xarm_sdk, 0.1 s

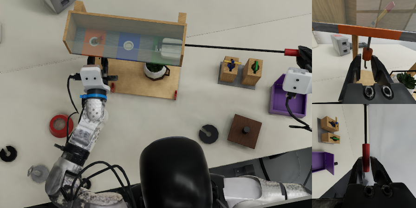R 285 -335 271, 85 12 -52, 53 -5 85, 16. L 417 126 146, 99 -16 -2, -15 -99 4, 19. Camera -5 42 1085, 27 -4 -96, -16 -99 0
right.set_servo_cartesian([285.4, -334.5, 271.2, 121.3, -6.2, 94.1])
right.set_gripper_position(168)
left.set_servo_cartesian([416.7, 126.0, 146.1, 115.7, -87.4, 55.3])
left.set_gripper_position(200)

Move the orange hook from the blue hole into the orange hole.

right.set_servo_cartesian([285.4, -334.8, 271.0, 121.3, -6.2, 94.1])
right.set_gripper_position(0)
left.set_servo_cartesian([417.6, 131.1, 168.1, 106.1, -86.5, 66.1])
left.set_gripper_position(0)
